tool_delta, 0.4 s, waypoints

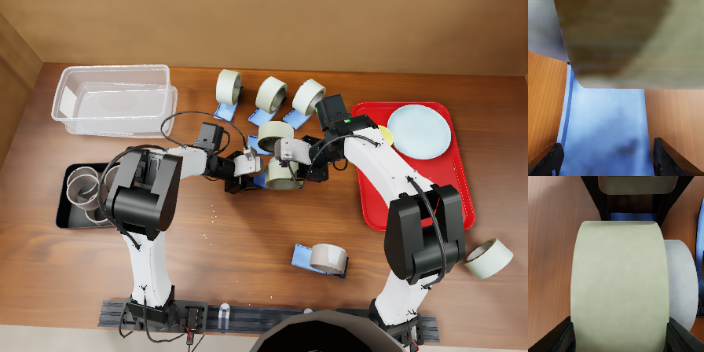R 75 788 352, -50 86 4, 1 -4 100, 48. L -22 890 371, 78 63 3, 4 0 -100, 54. Camera 908, 0 92 39, 100 0 0

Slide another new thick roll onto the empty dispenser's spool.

R500518501498500499456 L499500500500500500459
